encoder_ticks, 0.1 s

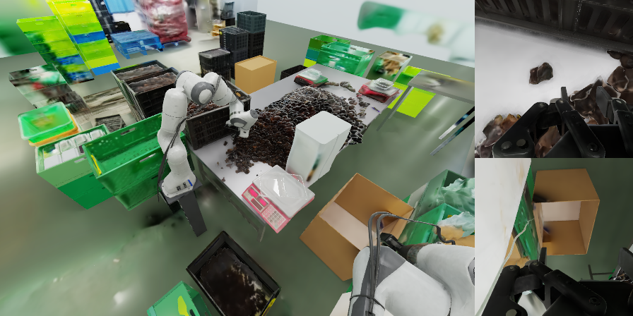R joints 3 -63 9 -160 5 125 7, 345 -440 399, 48 2 -88, 0 100 2, 87. L joints -5 20 7 -129 40 134 47, 495 623 59, -12 50 -86, 98 20 -2, 41. Camera -131 -254 994, 40 54 -74, 80 -60 0
2086,1327,2147,228,2101,3476,2125,87,1992,2280,2130,577,2501,3577,2582,41

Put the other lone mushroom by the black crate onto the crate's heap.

2086,1327,2147,228,2101,3476,2125,87,2003,2147,2144,390,2653,3703,2617,40
